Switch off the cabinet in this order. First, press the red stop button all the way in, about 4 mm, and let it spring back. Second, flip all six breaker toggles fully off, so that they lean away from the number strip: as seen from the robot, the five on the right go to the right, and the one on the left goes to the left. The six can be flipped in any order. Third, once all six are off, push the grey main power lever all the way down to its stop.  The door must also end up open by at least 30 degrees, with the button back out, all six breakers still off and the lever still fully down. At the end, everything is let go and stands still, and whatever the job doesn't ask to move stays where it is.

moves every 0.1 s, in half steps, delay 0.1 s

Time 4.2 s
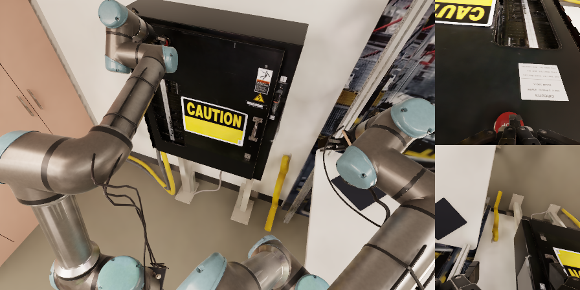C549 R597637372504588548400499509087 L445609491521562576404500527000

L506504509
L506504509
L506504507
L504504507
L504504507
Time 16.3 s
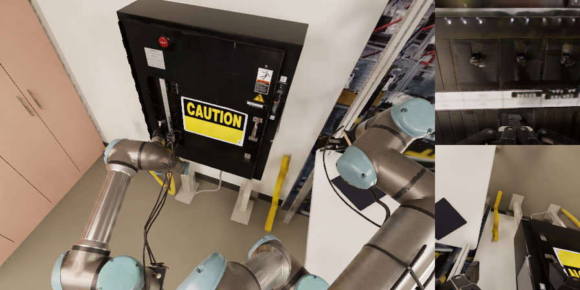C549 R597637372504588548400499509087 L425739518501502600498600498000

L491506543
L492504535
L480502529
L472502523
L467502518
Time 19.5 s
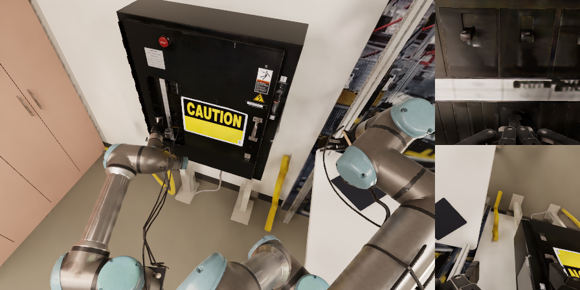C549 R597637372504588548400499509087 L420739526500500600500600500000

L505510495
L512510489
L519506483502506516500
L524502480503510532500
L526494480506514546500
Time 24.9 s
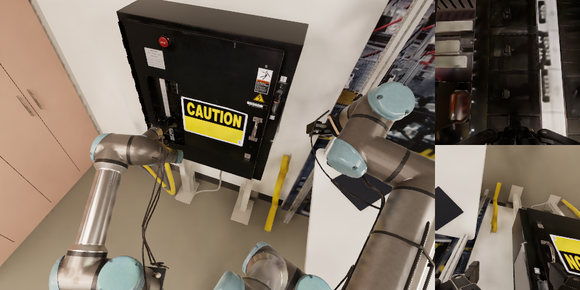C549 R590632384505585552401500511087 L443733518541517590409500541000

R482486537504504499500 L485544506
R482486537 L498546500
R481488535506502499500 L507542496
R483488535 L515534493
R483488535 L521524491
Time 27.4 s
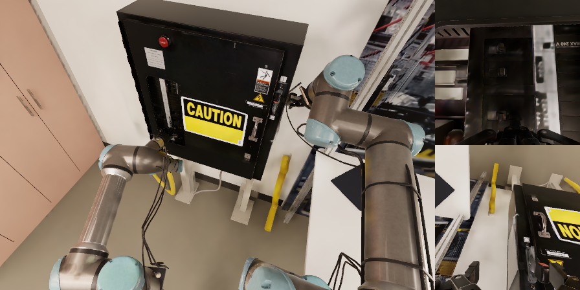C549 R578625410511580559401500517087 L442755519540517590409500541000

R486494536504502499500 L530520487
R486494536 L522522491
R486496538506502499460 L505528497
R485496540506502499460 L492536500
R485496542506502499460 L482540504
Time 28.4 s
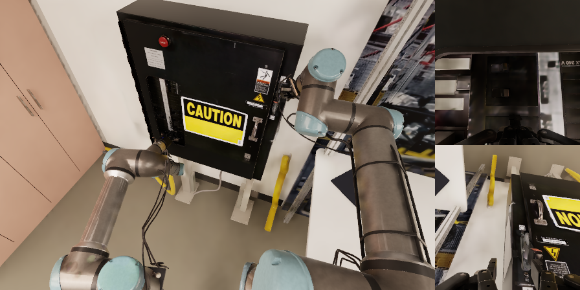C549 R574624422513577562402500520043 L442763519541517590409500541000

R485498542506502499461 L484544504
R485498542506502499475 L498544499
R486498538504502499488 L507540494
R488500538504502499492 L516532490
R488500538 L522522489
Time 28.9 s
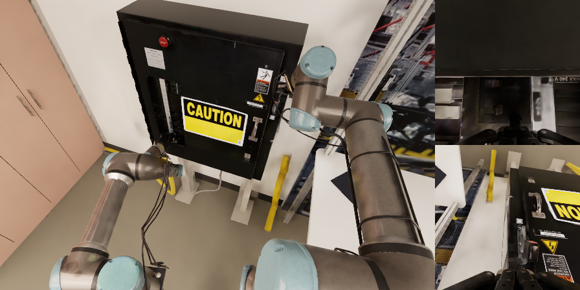C549 R571624428514576564402500521001 L440768519541517590409500541000

R490502537504502499500 L528516487
R490502537 L534514486
R490502537504502499500 L530516487
R490502537 L524520490
R490504537504502501500 L501520498
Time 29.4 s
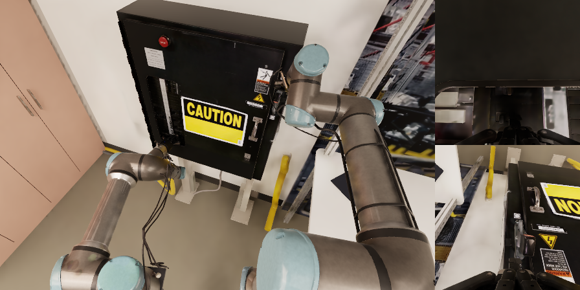C549 R570625433515575565402500522000 L444770518541517590409500541000

R490504537 L486524503
R490504537504502499500 L473528508
R490504537504502499500 L465530510
R492504537504502499500 L461530511
R492506535 L477536505
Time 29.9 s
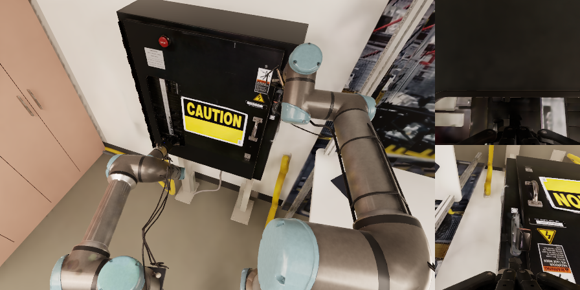C549 R569625439515573566403500523000 L443773518541517590409500541000

R493506532504502499500 L492540500
R494504528 L501538496
R495504524 L513530493
R495504522504502499500 L520520489
R496504519 L528514487
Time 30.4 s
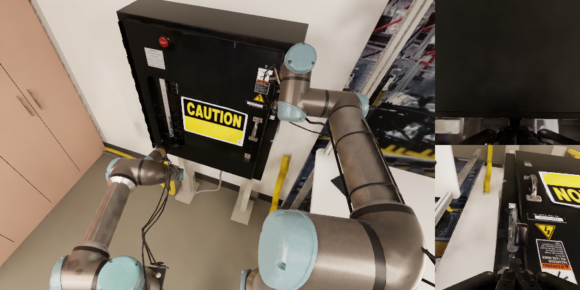C549 R568626443516572567403500523000 L441777519541517590409500541000

R496504519 L534510486
R497502515 L528508487
R497502513 L524506490
R497502513 L515500494
R497502513 L503488493
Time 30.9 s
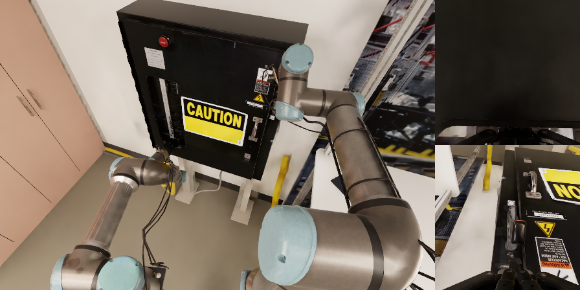C549 R567627446517572568403500524000 L445779517541517590409500541000

R498502511 L496484493
R498502511 L491480490
R498502509 L490480490
R499500506 L490482490
R499500504502502500500 L490484492
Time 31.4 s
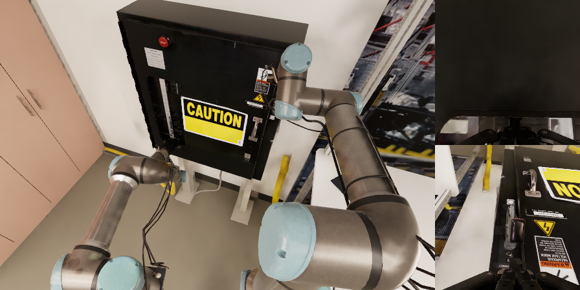C549 R567627447517572568403500524000 L445777516541517590409500541000

R499500504 L492484492
L492486492
L492486492
L492486492
L492488492
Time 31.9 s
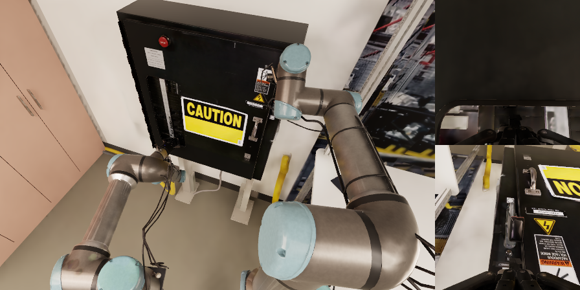C549 R567627448518571568403500525000 L444775515541517590409500541000

L492488494
R500502502 L492490494
L494490493
L495492495
L495492495
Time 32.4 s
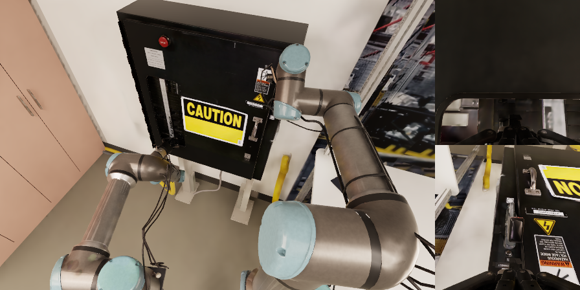C549 R567627448518571568403500525000 L443773514541517590409500541000

L495492495
L495492495
L495492495
L495492495
L495492495
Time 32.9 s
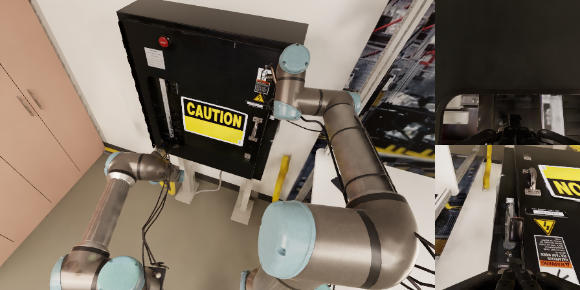C549 R567628448518571568403500525000 L443772513541517590409500541000

L495492495
L495492495
R500500500 L495494497
L497496497
L498496499
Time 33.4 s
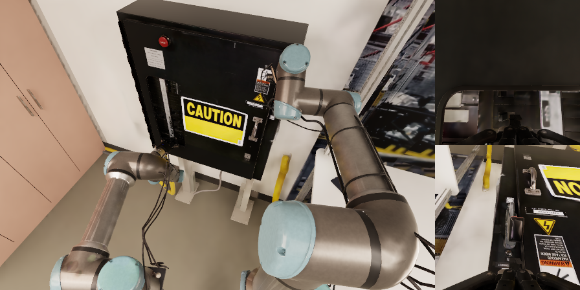C549 R567627448518571568403500525000 L442771512541517590409500541000

hold
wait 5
L497496497
L489484486
L475464471500498500500
L460440450500496500500
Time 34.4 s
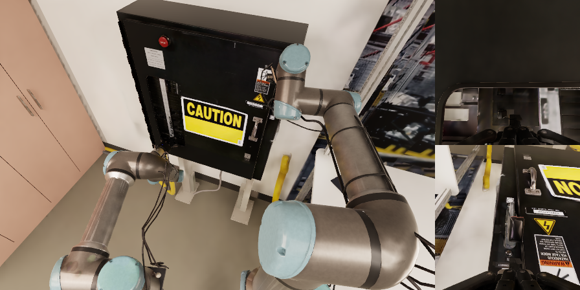C549 R567627448518571568403500525000 L441770512541517590409500541000

L444416427500494500500
L432394401500492500500
L422376376500492500500
L419362352500490500500
L419354334498490500500
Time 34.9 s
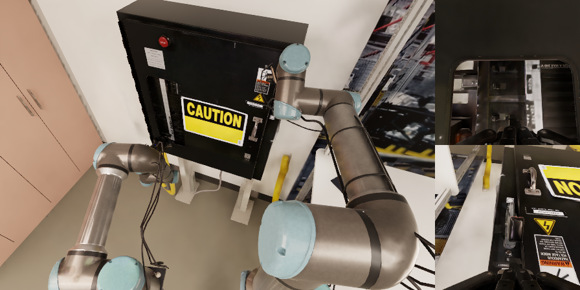C549 R567627448518571568403500525000 L433757500538517591408499538000

L421350319498490500500
L428354313500490498500
L437362315500490498500
L448378329500492500500
L460398353500494500500
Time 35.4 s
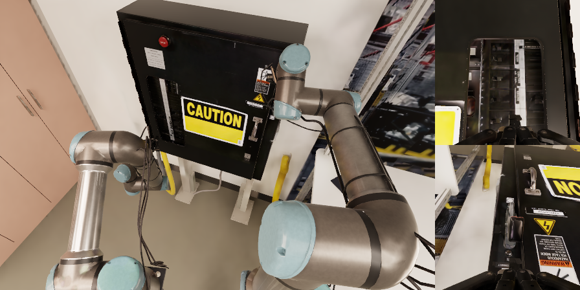C549 R567627448518571568403500525000 L421735474533517593406500534000

L472426387
L483452426
L490472457
L495486479
L498494490
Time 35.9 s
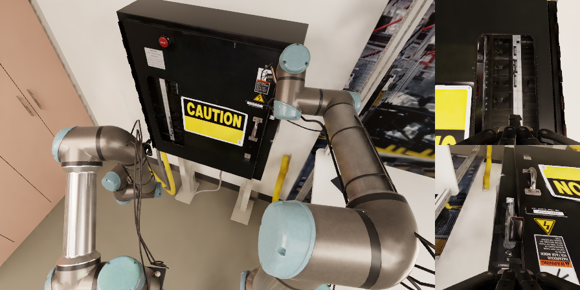C549 R567627448518571568403500525000 L417725459531517593405500532000

L499498496
hold
hold
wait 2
R499512506 L500500500500500500540
R498522511 L500500500500500500540
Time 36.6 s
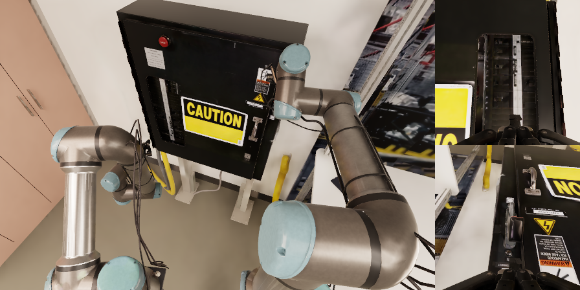C549 R567627448518571568403500525000 L417724458531517593405500532000

R499530515 L500500500500500500540
R498538511 L500500500500500500540
R497542505 L500500500500500500540
R497542497 L500500500500500500540
R496540491 L500500500500500500540
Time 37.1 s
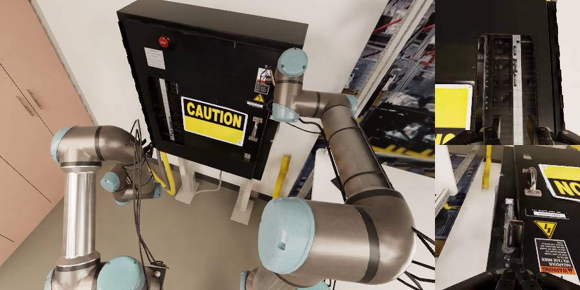C549 R567631449518571568403500525000 L417724458531517593405500532039

R494536483 L500500500500500500540
R491532478 L500500500500500500540
R489528472 L500500500500500500534
R488534468 L500500500500500500519
R489536470 L500500500500500500508
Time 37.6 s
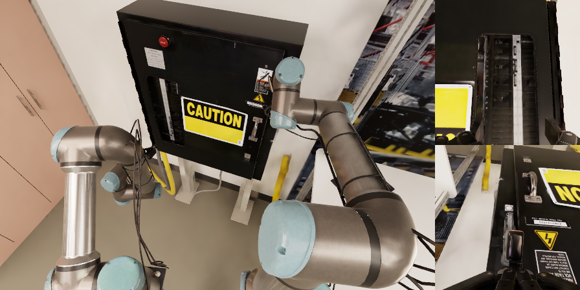C549 R566636447518571569403500525000 L417724458531517593405500532080

R489538470 L500500500500500500507
R489540472
R490542474
R491544478
R493546479
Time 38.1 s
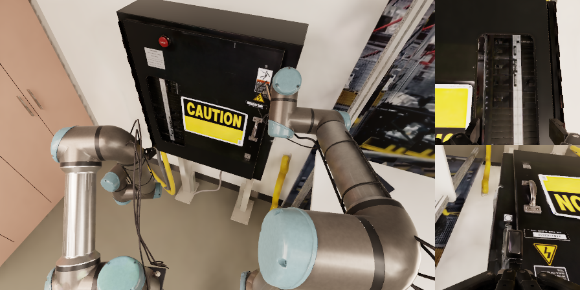C549 R564642443518571568403500525000 L417724458531517593405500532087

R494546483
R494546483
R495546487
R495546489
R498546490
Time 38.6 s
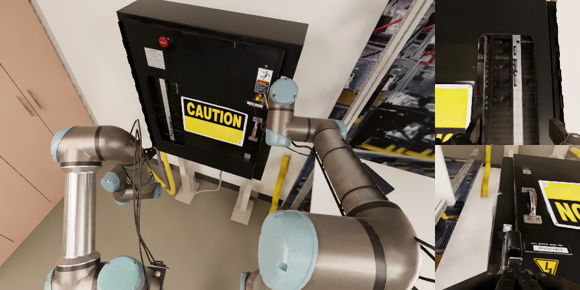C549 R563648441518571568403500525000 L417724458531517593405500532087

R499546494
R499538496
R500538500
R500536502
R500530502
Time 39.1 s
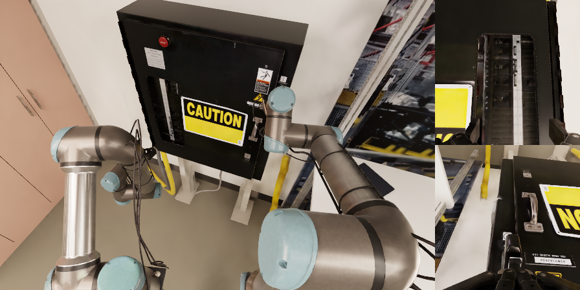C549 R563654440518571568403500525000 L417724458531517593405500532087

R500528502
R501528504
R501524504
R500524500
R498522499
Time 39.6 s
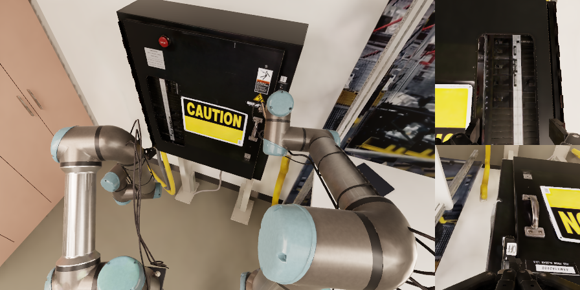C549 R563658441518571568403500525000 L417724458531517593405500532087

R495522495
R495520495
R492516494500500500540
R492514492500500500540
R492512492500500500540
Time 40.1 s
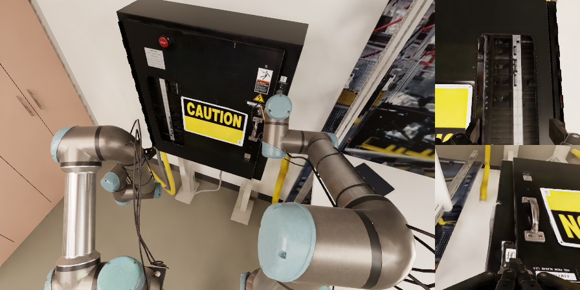C549 R562661440518571568403500525000 L417724458531517593405500532087

R492510492500500500540
R492508492500500500540
R492506492500500500540
R494504491500500500526
R494504493500500500526
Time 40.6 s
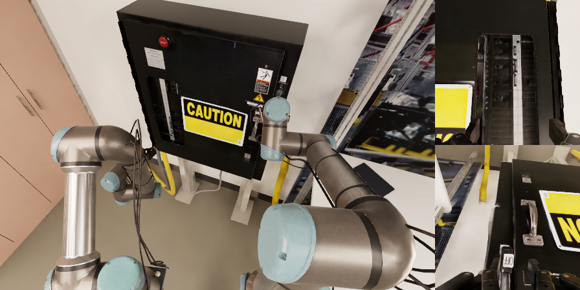C549 R561662439517571568403500525040 L417724458531517593405500532087

R494502493500500500517
R494502493
R494502493
R494504493
R494504493
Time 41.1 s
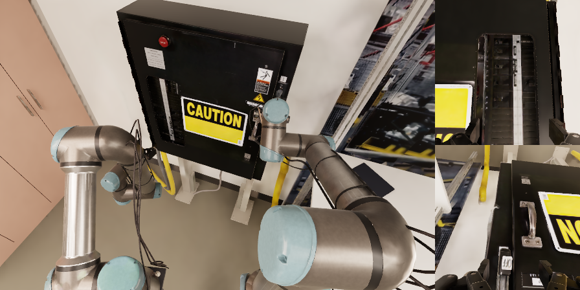C549 R560663438517571568403500525066 L417724458531517593405500532087

R494504493
R494502493
R494502493
R495502495
R497502497
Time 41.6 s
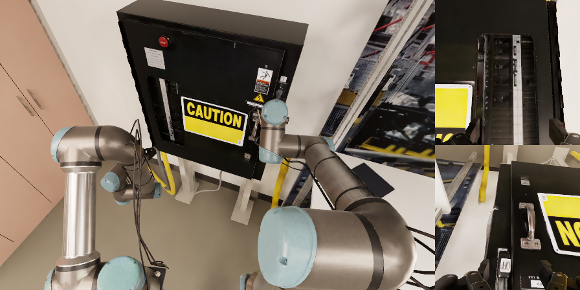C549 R560664438517571568403500525066 L417724458531517593405500532087

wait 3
R487542515496494501500
R459640546490482502500
R431738565484470504500
R438720560484472504500
R439718547486472501500
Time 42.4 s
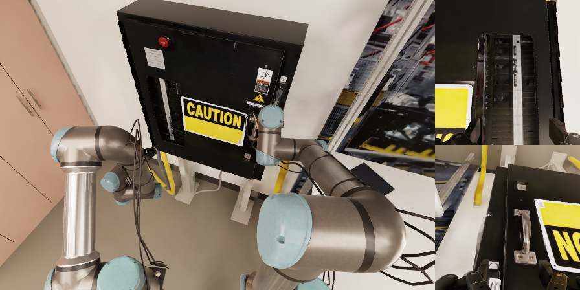C549 R556677442513573567402500519066 L417724458531517593405500532087

R457650526490480502500
R473598515494488501500
R483556508496494501500
R493528504
R496514501
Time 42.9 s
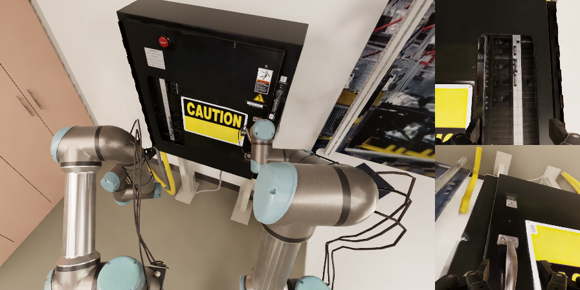C549 R549698446506576564400500510066 L417724458531517593405500532087

R498508500
R498504500
hold
hold
hold
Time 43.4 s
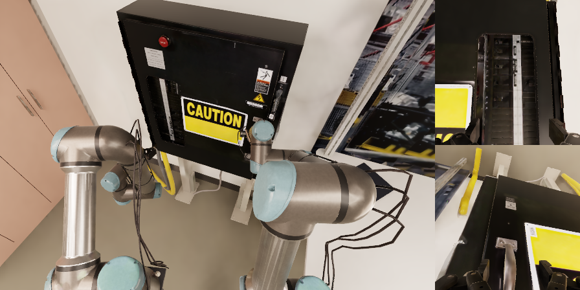C549 R549700446506577564400500509066 L417724458531517593405500532087

hold
hold
R505502511500500500482
R507508521500500500482
R510512533500500500482
R511518539
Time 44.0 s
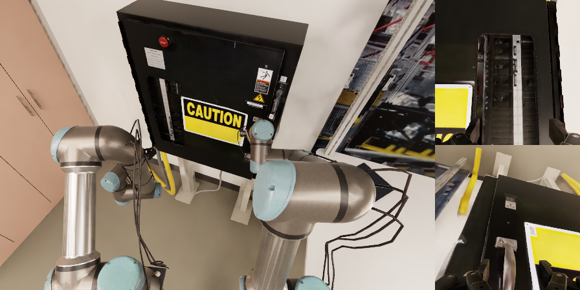C549 R549700447506577564400500509066 L417724458531517593405500532087

R512520542500500500493
R510518537
R508520535500500500485
R507524531500500500485
R506522525500500500478
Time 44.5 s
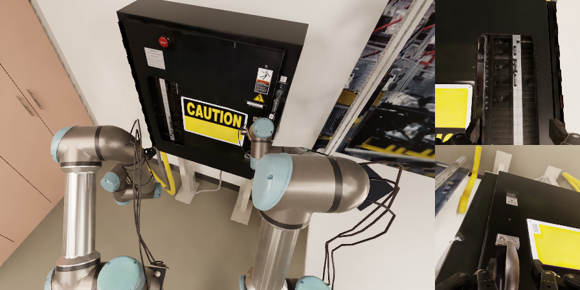C549 R550703453506577564400500509048 L417724458531517593405500532087

R504518519500500500478
R503512512500500500485
R501506506500500500489
R500504502502500500491
R500502500502500500493
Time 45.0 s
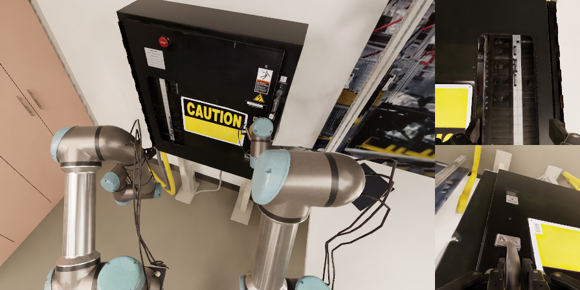C549 R551705455506577564400500509026 L417724458531517593405500532087

R500502498502500500490
R499502496500500500491
R497502495500500500480
R496502493500502500480
R493502489500502500480
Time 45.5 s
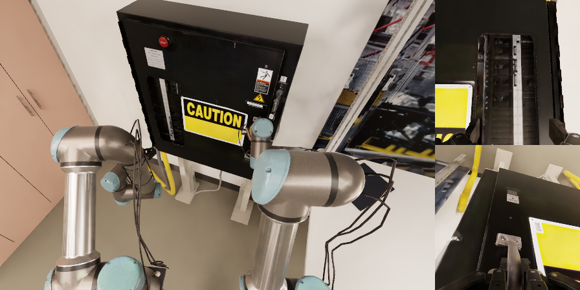C549 R551705455506576564400500509020 L417724458531517593405500532087

R493502487
R489502478498504500490
R487502470
R483502463498506500490
R480502457500506500490
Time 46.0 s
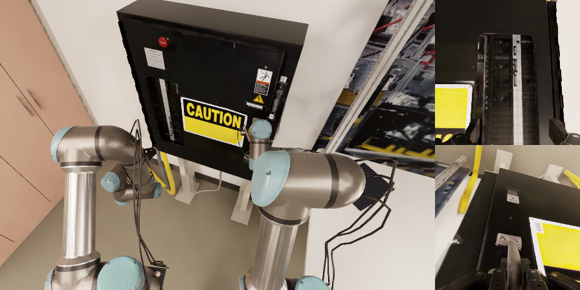C549 R550705453507576564401500511020 L417724458531517593405500532087

R479502455500508500490
R477502454500508500490
R477502454500508500490
R475502454500508500490
R475502454500508500490
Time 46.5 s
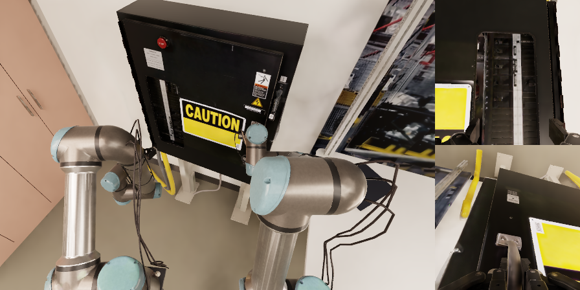C549 R547705447510576564401500515020 L417724458531517593405500532087

R475502454500508500490
R473502453500508502490
R473502453500508502490
R473502455499508502490
R473502455498508500490
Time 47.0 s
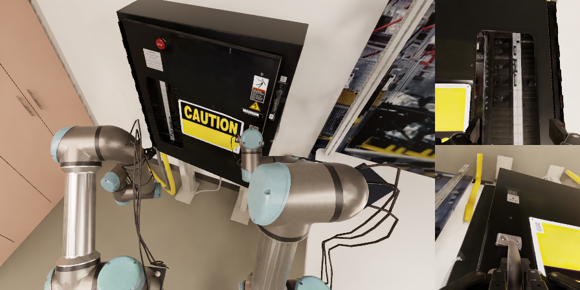C549 R544705440513576563402500520020 L417724458531517593405500532087

R473502455498508500490
R471502455500508500490
R471502455500506500490
R471502455500506500490
R471502455500506500490
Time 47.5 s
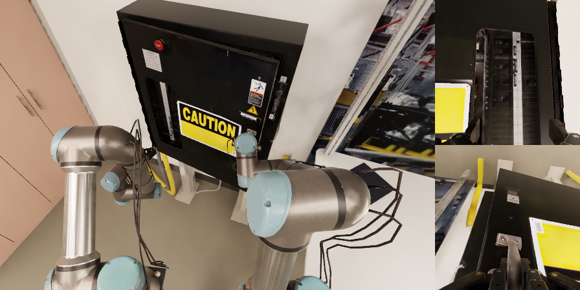C549 R540705434516577562403500524020 L417724458531517593405500532087

R469502456500508500490
R471502455500508500490
R469502456500508502490
R470502458500508502490
R468502458499508502490
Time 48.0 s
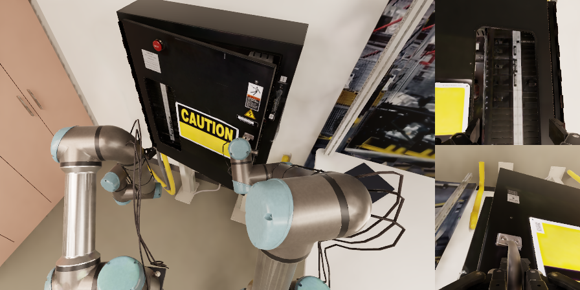C549 R537705427518576562404500528020 L417724458531517593405500532087

R468502458498508500490
R467502456498508500490
R467502456500506500490
R465502457500506500490
R468502458500506502490
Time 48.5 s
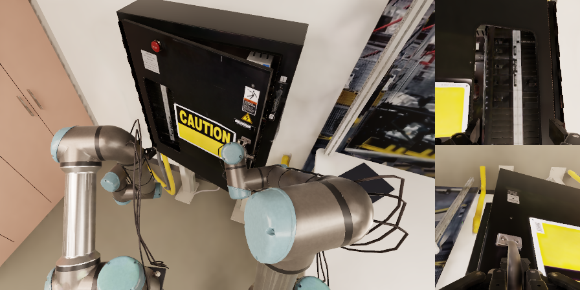C549 R533705421521577561405500532020 L417724458531517593405500532087

R466502459500506502490
R466502461500508502490
R466502459500508500490
R464502459500508500490
R464502459500508500490
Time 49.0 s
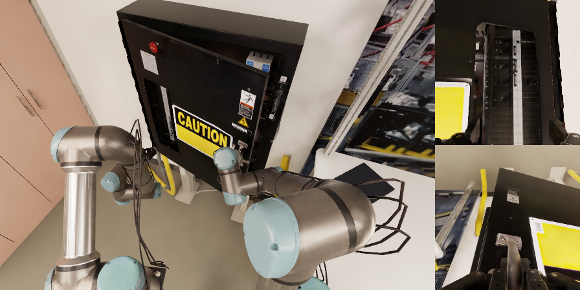C549 R528705416524576560407500536020 L417724458531517593405500532087

R464502459498508500490
R464502459499508502490
R464502461499506502490
R465502463500506502490
R463502463500506502490
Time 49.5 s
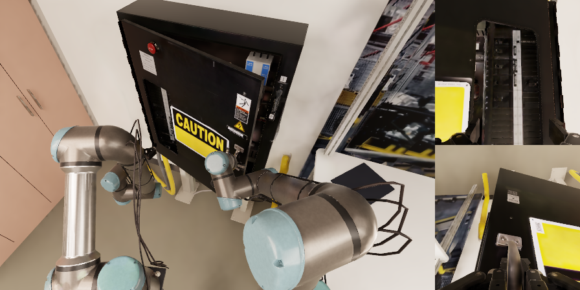C549 R523705410526577559409500540020 L417724458531517593405500532087

R463502463500508500490
R462502461500508500490
R460502462500508500490
R461502464500508500490
R461502464500508502490
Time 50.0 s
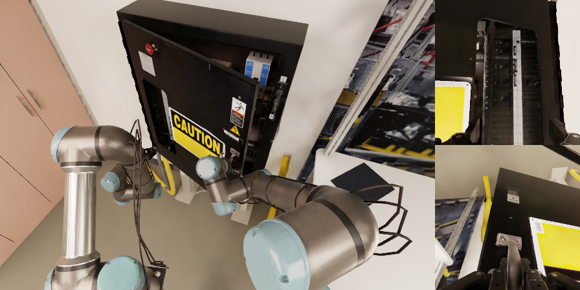C549 R519705404529576558410501544020 L417724458531517593405500532087

R463502465500506502490
R461502466499506502490
R461502466499506502490
R459502466499508502490
R459502466500508500490
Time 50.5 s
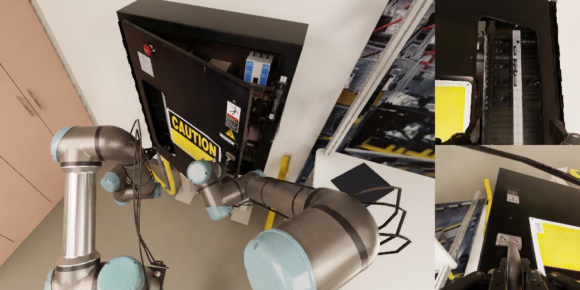C549 R514705399531576557412500548020 L417724458531517593405500532087

R459502466500508500490
R459502466500508500490
R459502466500508500490
R460502468500508502490
R460502468500508502490
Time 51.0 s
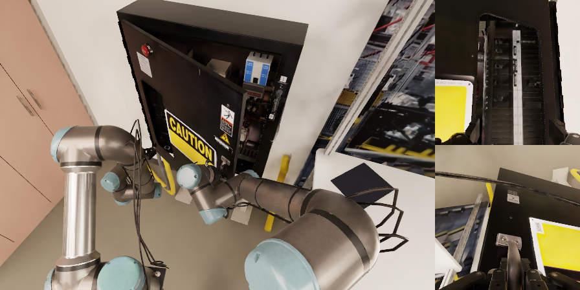C549 R508705394534576555414501552020 L417724458531517593405500532087

R460502468500508502490
R458502469500508502490
R458502469500508500490
R458502471500508500490
R458502471500508500490
